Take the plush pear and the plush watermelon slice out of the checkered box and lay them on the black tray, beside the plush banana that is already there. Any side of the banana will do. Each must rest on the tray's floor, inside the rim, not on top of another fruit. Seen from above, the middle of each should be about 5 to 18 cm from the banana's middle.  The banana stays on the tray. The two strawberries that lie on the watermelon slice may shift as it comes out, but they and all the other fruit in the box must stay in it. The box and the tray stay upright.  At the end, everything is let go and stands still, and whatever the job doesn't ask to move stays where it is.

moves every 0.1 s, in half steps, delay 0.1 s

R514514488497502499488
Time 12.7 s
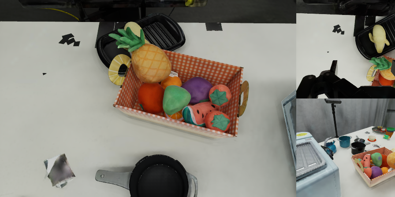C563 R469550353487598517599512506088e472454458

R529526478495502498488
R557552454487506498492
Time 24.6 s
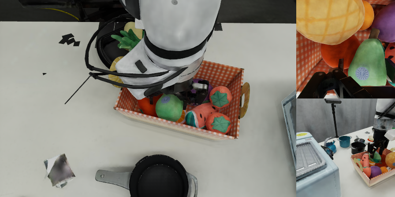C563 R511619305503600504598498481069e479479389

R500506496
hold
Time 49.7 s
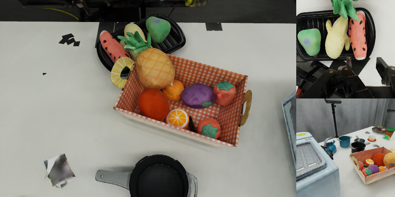C563 R470598358519598492414512450046e469453445

R497504499
R499504498
R499504498
R499504498
R499504498
R499504498
R499504498
R499504498
hold
R500500496
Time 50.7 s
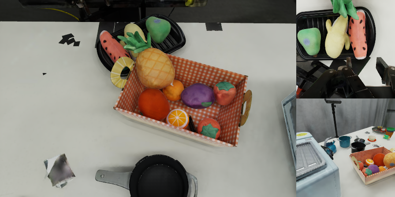C563 R470599358519598492414512450046e469453445

R499500494
R499498494
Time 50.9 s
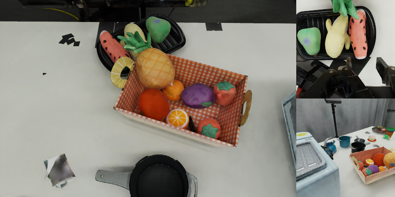C563 R470599358519598492414512450046e469453445

R499498494
R500498496
hold
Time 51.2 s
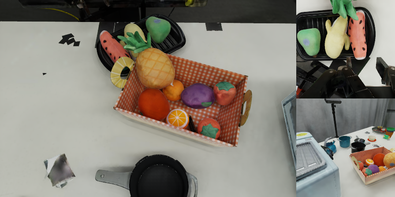C563 R470599358519598492414512450045e469453444

done
